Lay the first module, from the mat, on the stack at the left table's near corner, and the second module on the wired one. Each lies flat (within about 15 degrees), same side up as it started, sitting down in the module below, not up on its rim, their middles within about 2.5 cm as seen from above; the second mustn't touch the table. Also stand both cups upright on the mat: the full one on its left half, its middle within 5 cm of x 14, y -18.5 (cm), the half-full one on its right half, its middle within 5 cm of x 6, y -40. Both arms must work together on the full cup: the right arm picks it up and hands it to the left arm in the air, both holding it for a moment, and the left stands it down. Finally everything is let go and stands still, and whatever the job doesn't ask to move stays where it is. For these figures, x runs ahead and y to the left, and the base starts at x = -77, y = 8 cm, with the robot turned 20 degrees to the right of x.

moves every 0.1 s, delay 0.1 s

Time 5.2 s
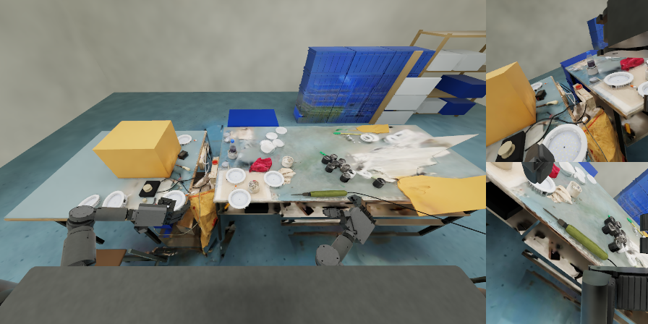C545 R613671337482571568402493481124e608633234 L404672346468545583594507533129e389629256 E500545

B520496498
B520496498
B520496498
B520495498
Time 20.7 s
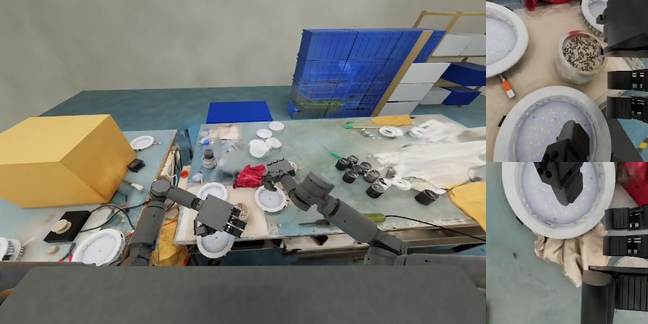C545 R540656365511598486461491408037e597619278 L483656312491598514599508508036e425620266 E500545

R508525510 L512525501
R505529507 L508528501501500501500
R502524503 L503523500
R501517501 L500517500
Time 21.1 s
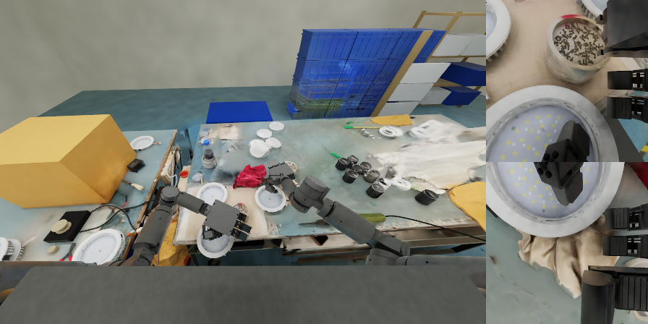C545 R543666368511598486461491408037e598620277 L488666312491598515599508508036e426620266 E500545

R500513500 L500513500
R500512500 L500512500
R500507500 L500507500
hold
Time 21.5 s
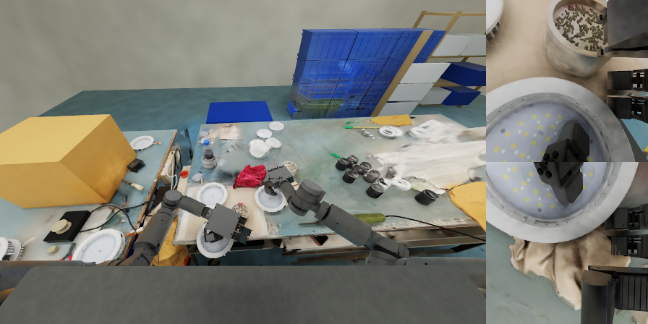C545 R543671369511599487461492408037e597621276 L488671312491598515599508508036e425620266 E500545

hold
hold
hold
R501502499500500500462 L499502501499500499463
R501503499499500500462 L498503501498500499463
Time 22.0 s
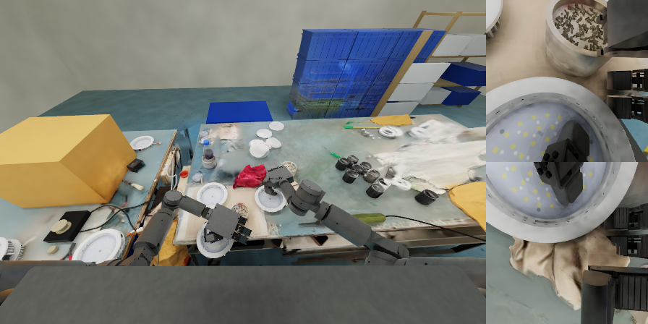C545 R543671369510599487461492408018e597621276 L488671312491598515599508508018e425620267 E500545

R501503499 L498502500
R500503499 L498502500
L499502500
hold
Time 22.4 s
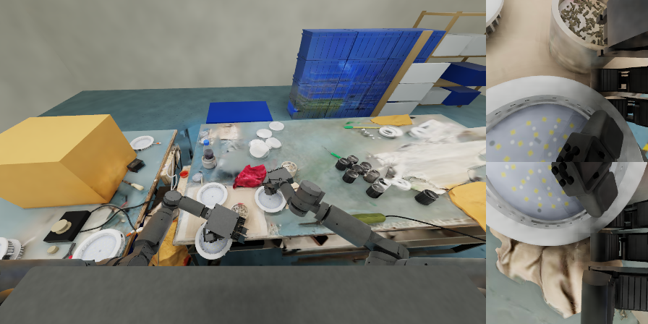C545 R543673368510598486461491408000e597621276 L487673312491599514599508508000e424620268 E500545

hold
hold
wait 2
R500486500 L500489500
R501473500 L500478500
